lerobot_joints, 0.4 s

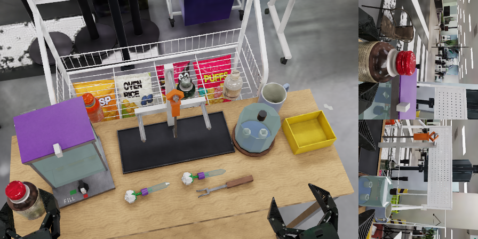R joints 50 -1 -10 -142 -7 1 15, 382 -229 253, 98 18 1, 18 -98 4, 94. L joints 31 26 23 -150 45 40 31, 447 384 295, 95 27 -19, 27 -96 -1, 64. Camera 152 77 1088, 47 -8 -88, -17 -99 0
{"right_j1.pos": 49.9, "right_j2.pos": -1.2, "right_j3.pos": -10.2, "right_j4.pos": -141.5, "right_j5.pos": -6.8, "right_j6.pos": 0.8, "right_j7.pos": 15.1, "right_grip.pos": 100, "left_j1.pos": 31.0, "left_j2.pos": 25.9, "left_j3.pos": 23.1, "left_j4.pos": -149.7, "left_j5.pos": 44.7, "left_j6.pos": 39.6, "left_j7.pos": 31.2, "left_grip.pos": 68}

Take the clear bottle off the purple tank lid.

{"right_j1.pos": 49.9, "right_j2.pos": -1.2, "right_j3.pos": -10.2, "right_j4.pos": -141.5, "right_j5.pos": -6.8, "right_j6.pos": 0.8, "right_j7.pos": 15.1, "right_grip.pos": 100, "left_j1.pos": 36.6, "left_j2.pos": 24.3, "left_j3.pos": 21.7, "left_j4.pos": -142.6, "left_j5.pos": 37.5, "left_j6.pos": 27.9, "left_j7.pos": 23.7, "left_grip.pos": 57}
